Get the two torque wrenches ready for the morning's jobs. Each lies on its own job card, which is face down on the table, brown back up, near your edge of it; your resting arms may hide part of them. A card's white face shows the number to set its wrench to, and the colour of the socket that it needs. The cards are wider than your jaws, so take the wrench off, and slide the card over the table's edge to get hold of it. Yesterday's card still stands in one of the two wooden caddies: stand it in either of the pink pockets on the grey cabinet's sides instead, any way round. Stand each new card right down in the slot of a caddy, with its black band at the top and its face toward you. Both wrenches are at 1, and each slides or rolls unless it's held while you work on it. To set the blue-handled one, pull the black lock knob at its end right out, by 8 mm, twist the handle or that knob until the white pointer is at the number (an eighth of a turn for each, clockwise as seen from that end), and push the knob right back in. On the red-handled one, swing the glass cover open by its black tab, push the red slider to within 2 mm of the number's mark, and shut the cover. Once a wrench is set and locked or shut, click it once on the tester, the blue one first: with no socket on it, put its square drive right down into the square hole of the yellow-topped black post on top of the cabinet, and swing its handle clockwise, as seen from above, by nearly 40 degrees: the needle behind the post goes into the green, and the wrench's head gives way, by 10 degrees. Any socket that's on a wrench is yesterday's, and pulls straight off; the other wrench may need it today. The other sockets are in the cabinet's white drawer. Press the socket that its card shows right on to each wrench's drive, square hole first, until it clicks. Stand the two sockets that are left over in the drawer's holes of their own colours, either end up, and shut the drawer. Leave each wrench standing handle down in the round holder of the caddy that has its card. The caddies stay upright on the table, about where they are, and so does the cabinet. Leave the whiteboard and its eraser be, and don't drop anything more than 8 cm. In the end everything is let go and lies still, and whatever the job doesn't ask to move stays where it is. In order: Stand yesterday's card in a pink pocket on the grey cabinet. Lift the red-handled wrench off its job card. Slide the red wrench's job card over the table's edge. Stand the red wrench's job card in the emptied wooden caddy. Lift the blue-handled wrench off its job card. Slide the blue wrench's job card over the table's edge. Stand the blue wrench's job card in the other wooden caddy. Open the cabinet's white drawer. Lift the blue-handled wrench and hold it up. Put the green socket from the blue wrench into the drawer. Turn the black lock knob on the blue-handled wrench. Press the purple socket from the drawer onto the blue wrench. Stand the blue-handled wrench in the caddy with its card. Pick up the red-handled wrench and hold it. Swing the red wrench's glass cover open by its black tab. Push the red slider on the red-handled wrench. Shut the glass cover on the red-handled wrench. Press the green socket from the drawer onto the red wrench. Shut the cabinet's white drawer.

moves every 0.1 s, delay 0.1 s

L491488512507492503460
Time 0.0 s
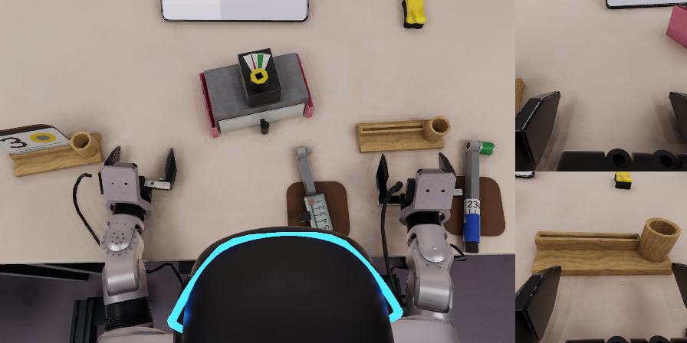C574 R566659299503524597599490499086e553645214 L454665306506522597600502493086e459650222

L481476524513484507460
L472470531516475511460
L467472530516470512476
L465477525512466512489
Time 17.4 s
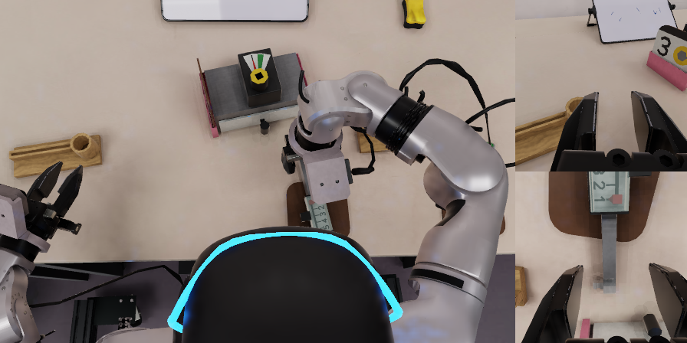C574 R521651296506599486402503481050e556604277 L435638289529519594596496471025e440634209

R504521497500501500485
R505525497501501499491
R503522498e501504499
R501519498e499502500
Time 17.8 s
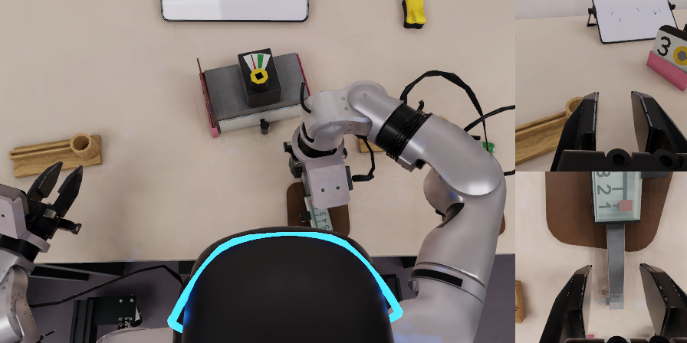C574 R523657295505599485401503484035e557607276 L435638289529519594596496471025e440634209

R502520497
R502514497
R501508498
R501504499
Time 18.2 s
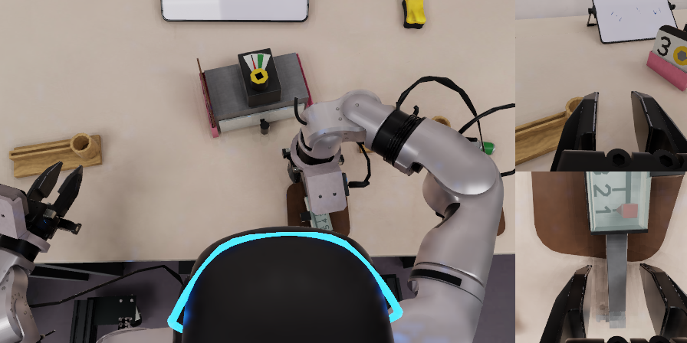C574 R523662294505599486401503484035e557608276 L435638289529519594596496471025e440634209

R501503498
R501503498500499499466
R501503498500499499466
R501502499500499499480
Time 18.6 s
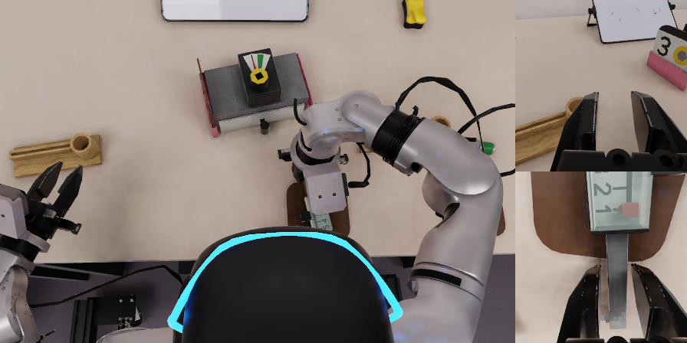C574 R523662294506599486401503484017e557608276 L435638289529519594596496471025e440634209

R501502498499499500488
R501502498499499500488
R501501499499500500487
R500501499
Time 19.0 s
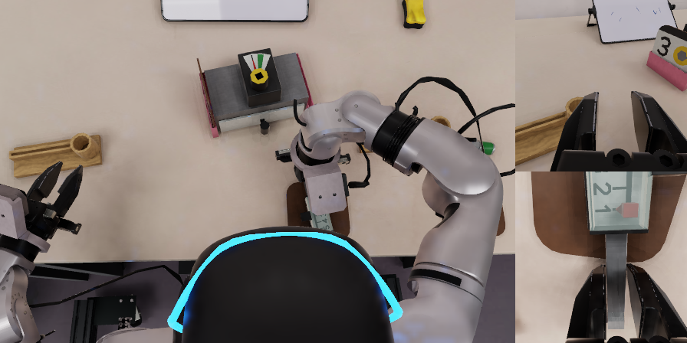C574 R523662294506599487402503483014e557608276 L435638289529519594596496471025e440634209

R501502499
R501502499
R501501499
R501501499
R501502499
R501502499
R501501499
R501493499
R501484499
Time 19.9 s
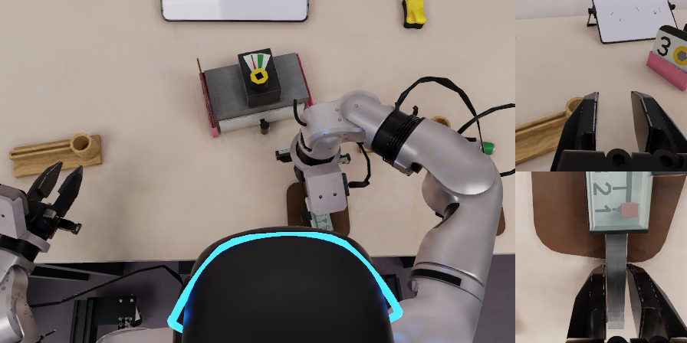C574 R523662294506599486402503483014e557607276 L435638289529519594596496471025e440634209

R500476499
R497473499
R484479497496508510490
R471485496492515518490e501493500
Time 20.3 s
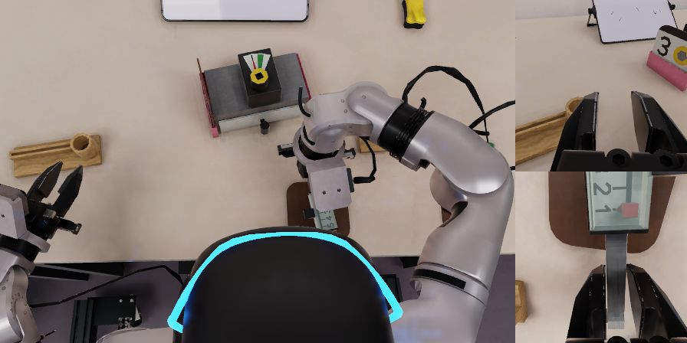C574 R523656294506599485401503484014e558604276 L435638289529519594596496471025e440634209

R461486498488522524490e500498500
R458485500487525525490
R455484503485529525490
R450482505484530525490
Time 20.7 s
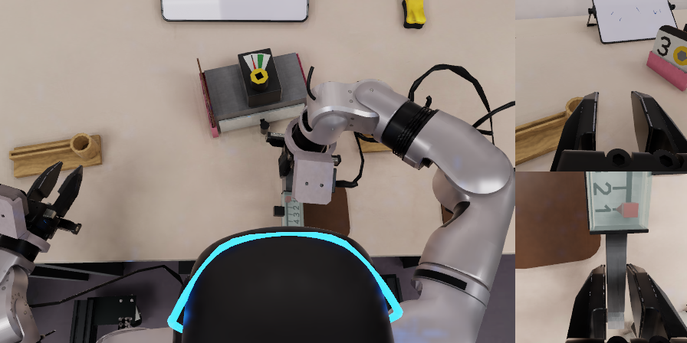C574 R512652293477594474403479510014e557604276 L435638289529519594596496471025e440634209

R446482510483532520490
R446484513482534515490
R450488513485532506490
R455492513489529499490
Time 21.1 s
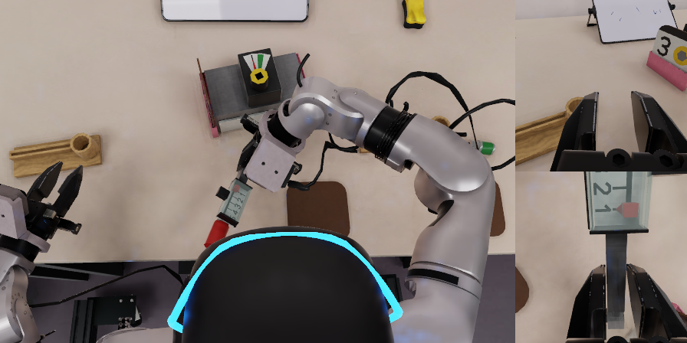C574 R496650295450581470419468549014e553607278 L435638289529519594596496471025e440634209

R461495509494525492490
R467499505496522487490
R478504502498522483490
R484507501499523481490
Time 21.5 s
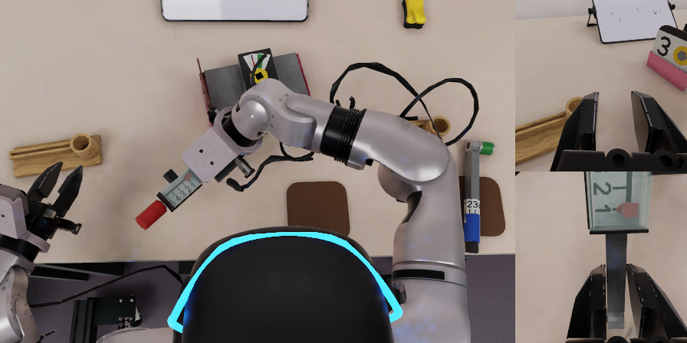C574 R481649296451585478433480572014e542605280 L435638289529519594596496471025e440634209

R495509501499526480490
R499511498498528480490e467499497
R508512500498530481490e473503496
R510510499499530483490
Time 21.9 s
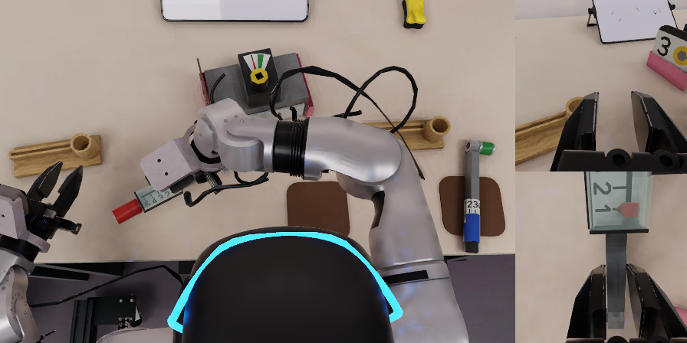C574 R477653293469594488453496588014e530603280 L435638289529519594596496471025e440634209

R514508501500526486490
R514508497499522488490
R512509498499516491490
R509512497499512494490
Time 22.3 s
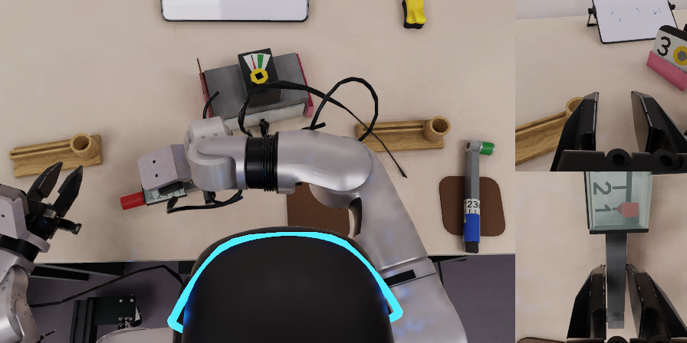C574 R481657291484599494479503598014e523605278 L435638289529519594596496471025e440634209

R504514500499507497490
R501515501500504499490
R499509503
R500503504
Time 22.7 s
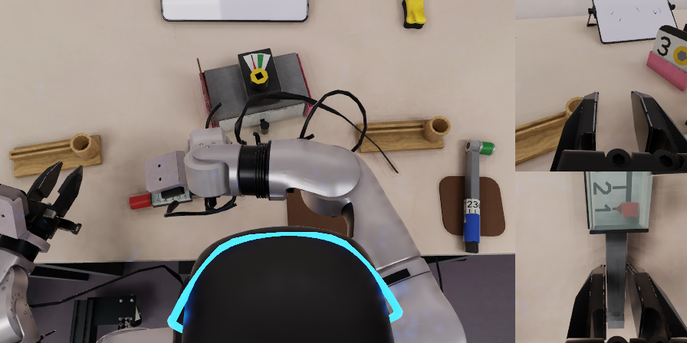C574 R482663290488599493487506599014e521609277 L435638289529519594596496471025e440634209

R500501504
R501501503
R501501503
R501501503
R501501503
R501500503
R501501503501500500523
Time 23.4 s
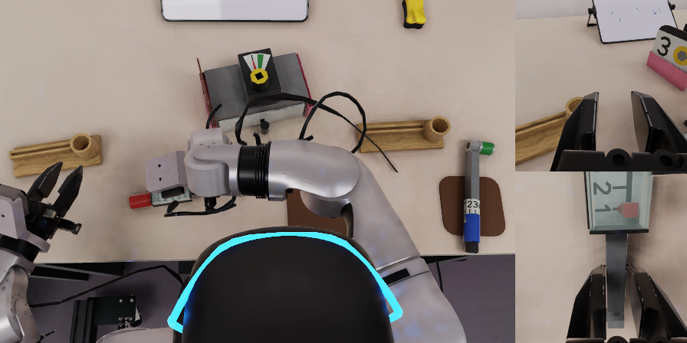C574 R482663290488599493487506599014e521609277 L435638289529519594596496471025e440634209

R501501503501500500523
R501500503501500500518
R500499502
hold
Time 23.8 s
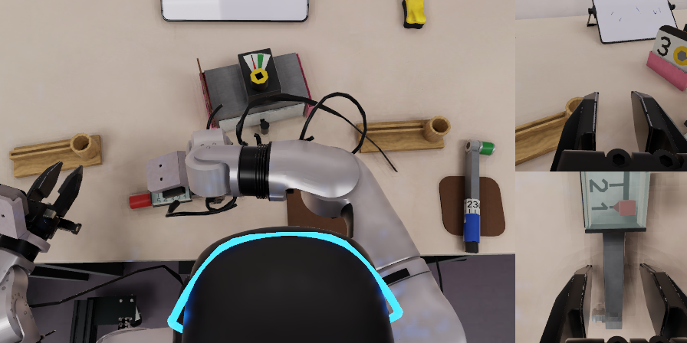C574 R483663291488599494487505599035e521609277 L435638289529519594596496471025e440634209

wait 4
R500489500
R501479500
R501473498
R499473494
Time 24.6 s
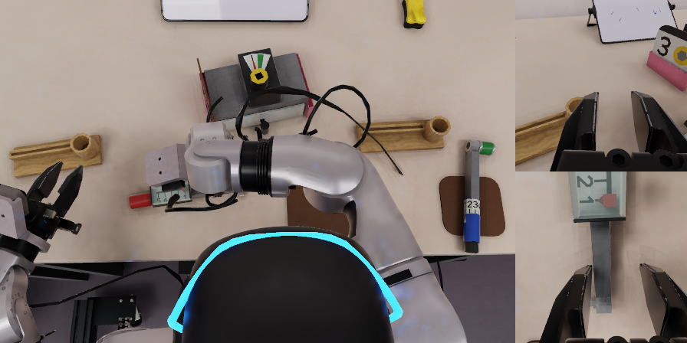C574 R483659293488599497488502599035e522606278 L435638289529519594596496471025e440634209

R502482499494497508465
R505490504490495515465
R518497507488496522479
R527499504488497525500
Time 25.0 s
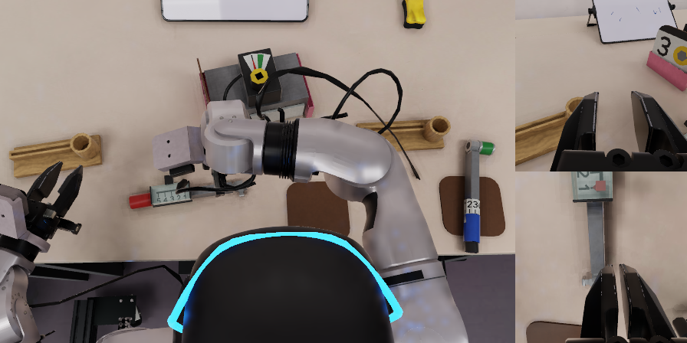C574 R487653295478597490486507599001e531604279 L435638289529519594596496471025e440634209

R541501502491502524500
R545500499494505522500
R549502498499507516500
R548503498504508511500
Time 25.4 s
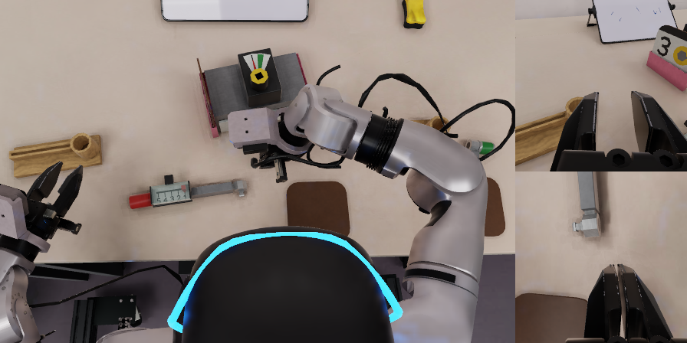C574 R507656299455588483493515599000e555609276 L435638289529519594596496471025e440634209

R540504497507506506500
R533504497508504504500
R524504496507502502500
R521505497506502500500
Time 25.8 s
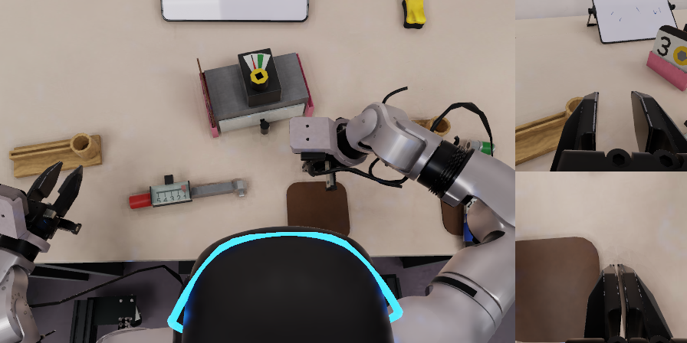C574 R524660298449586493502509600000e570609267 L435638289529519594596496471025e440634209

R510502498504500500500
R502499499
R498498500
hold
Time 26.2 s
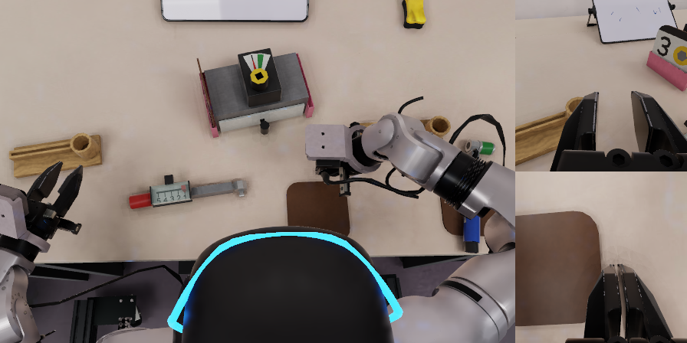C574 R528661297450586497503505600000e574609263 L435638289529519594596496471025e440634209

hold
R499502500
R499505500
R499507500500499501500
R499508500
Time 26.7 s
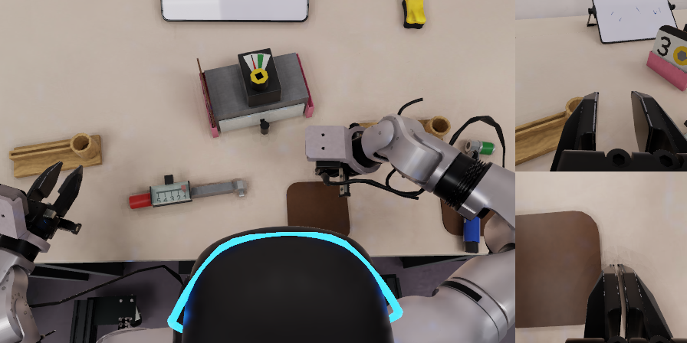C574 R528661297449586497502505600000e574609263 L435638289529519594596496471025e440634209

R499510499499498500500
R499508499
R500508499
R500509499499499500500
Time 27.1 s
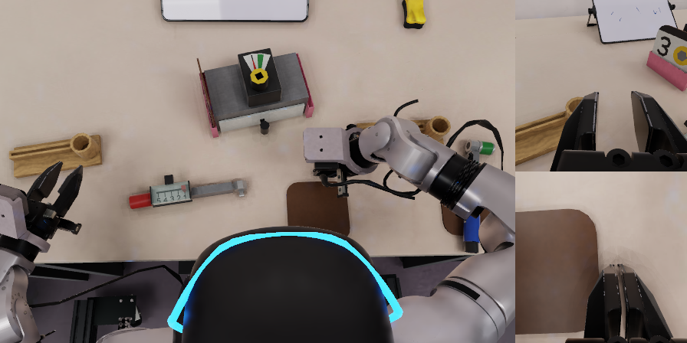C574 R528664297449586497501504600000e573611263 L435638289529519594596496471025e440634209

R499510498
R499510499500498500500
R500500500500500500500
R500500500500500500500
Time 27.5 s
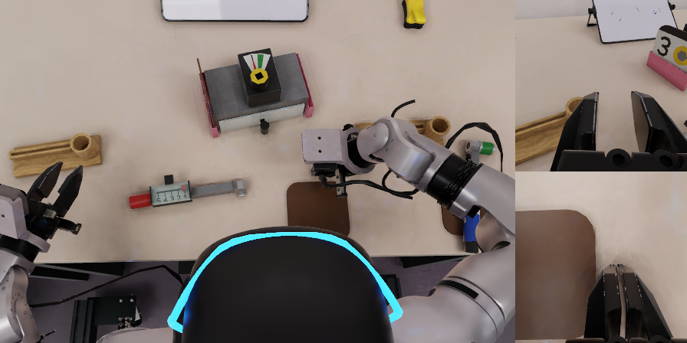C574 R527665298448585497498503600000e573612264 L435638289529519594596496471025e440634209

hold
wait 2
R500502499
R500504499
R500504492
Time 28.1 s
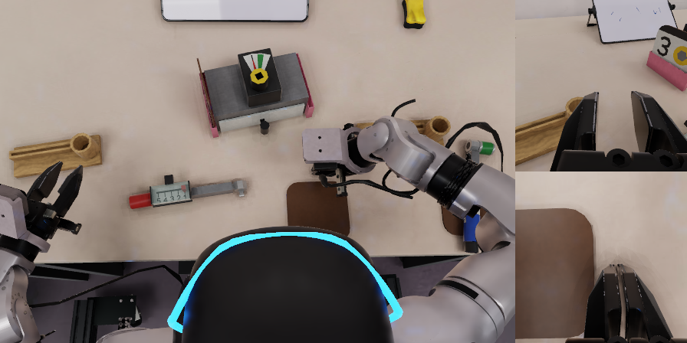C574 R527665298448585497498503600000e573612263 L435638289529519594596496471025e440634209

R500503484
R500503477
R500502474496500499500
R499502474496499499500
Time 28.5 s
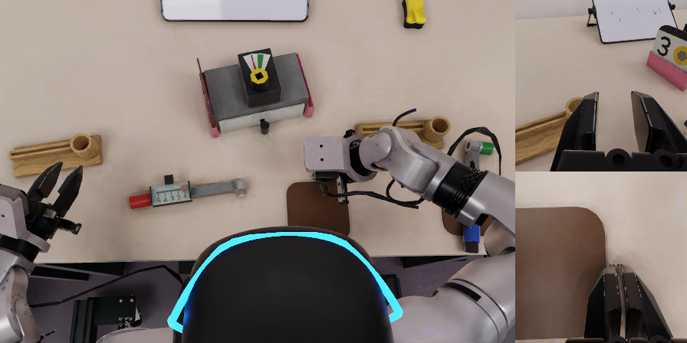C574 R528665295448585499499500600000e575611261 L435638289529519594596496471025e440634209

R500503474496499500500
R499502481497500500500
R499502482497500500500
R499503483497500500500
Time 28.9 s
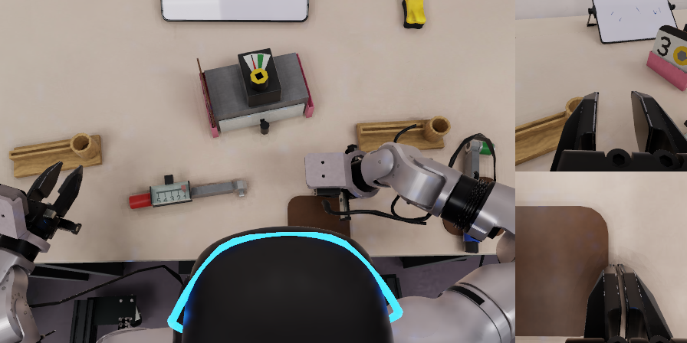C574 R528665288448586498499502600000e577610258 L435638289529519594596496471025e440634209

R500503482497500500500
R500503487497500500500
R500503487497500500500
R500502488
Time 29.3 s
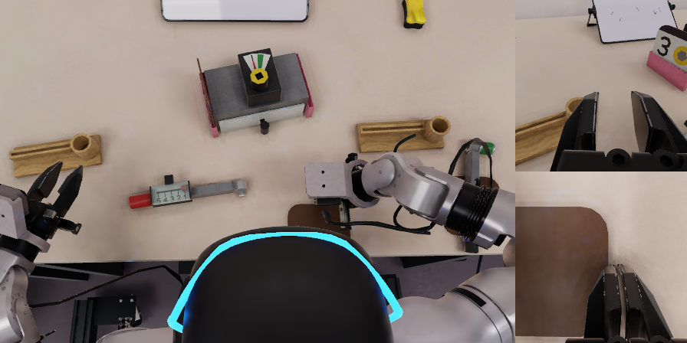C574 R528665285448586498499502600000e578609257 L435638289529519594596496471025e440634209

R501502485497500499500
R501502486497500499500
R500503486497499500500
R500503490
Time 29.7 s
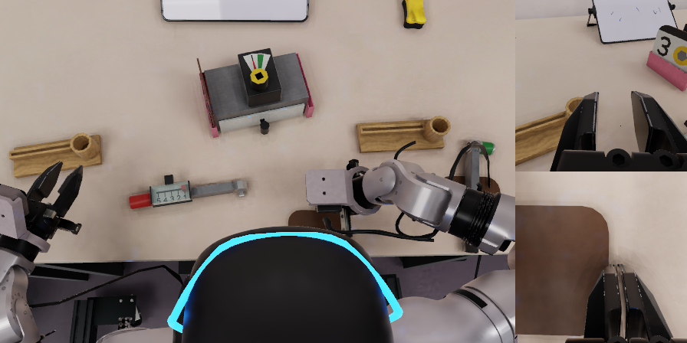C574 R528665282449586497499503600000e579609256 L435638289529519594596496471025e440634209

R500503492
R500503494
R501503494
R500500500500500500500
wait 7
R500489501
R500478503
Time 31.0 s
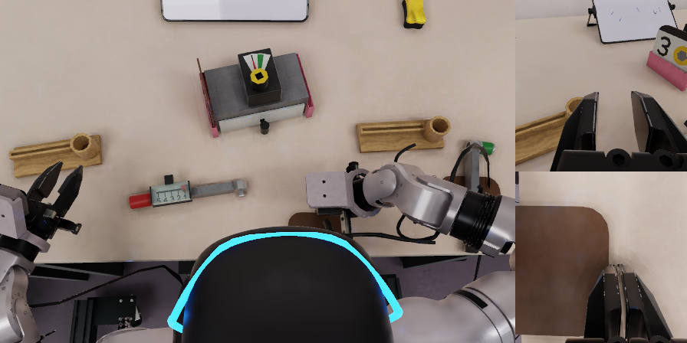C574 R528665281449586497498503600000e579608255 L435638289529519594596496471025e440634209

R494476506507495507536
R490482508515490514536
R488486508520486518526
R489485511523486518508
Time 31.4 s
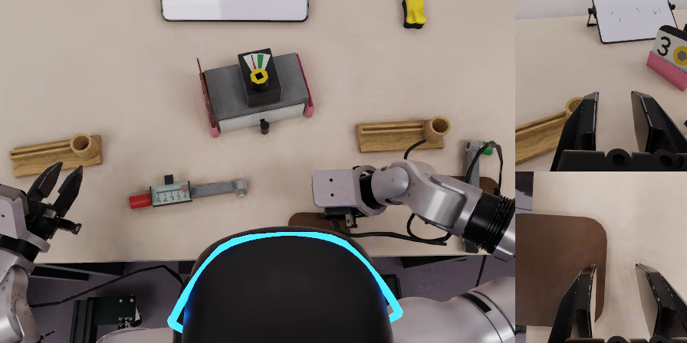C574 R527659282441581499493496600032e581605252 L435638289529519594596496471025e440634209

R493486506524485516500
R498488500524484514500
R503489492524483513500
R506489487523483512500
